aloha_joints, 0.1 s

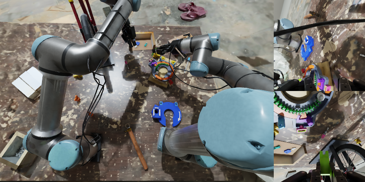R joints 73 -84 122 -139 -37 -52, 565 -120 223, 35 73 -59, -72 61 32, 20. L joints 69 -34 32 -48 -130 41, 624 19 200, -71 -40 -58, 37 49 -79, 42. Camera 82 12 780, 36 -3 -93, -1 -100 2
[1.196, -0.588, 0.566, -0.832, -2.261, 0.708, 0.48, 1.267, -1.471, 2.130, -2.433, -0.642, -0.908, 0.23]

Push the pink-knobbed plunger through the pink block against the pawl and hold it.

[1.187, -0.694, 0.701, -1.019, -2.121, 0.182, 0.49, 1.267, -1.471, 2.130, -2.433, -0.642, -0.908, 0.00]
